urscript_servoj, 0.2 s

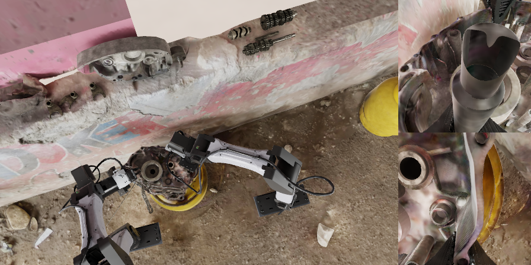R joints 53 107 81 -50 -1 4, 236 25 89, 12 20 -97, 76 -65 -3, 9. L joints 19 70 35 -44 61 91, 229 219 134, 36 -81 -47, -93 -29 -20, 11. Camera -10 44 1120, 32 -8 -95, -25 -97 0
servoj([0.9314, 1.8736, 1.4129, -0.8719, -0.0230, 0.0629]) # right
rq_move(230) # right
servoj([0.3276, 1.2224, 0.6107, -0.7659, 1.0696, 1.5833]) # left
rq_move(225) # left

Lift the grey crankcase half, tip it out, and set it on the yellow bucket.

servoj([0.9343, 1.8351, 1.4032, -0.7898, 0.0343, 0.0493]) # right
rq_move(255) # right
servoj([0.3655, 1.2879, 0.5698, -0.5485, 1.3250, 1.5946]) # left
rq_move(255) # left
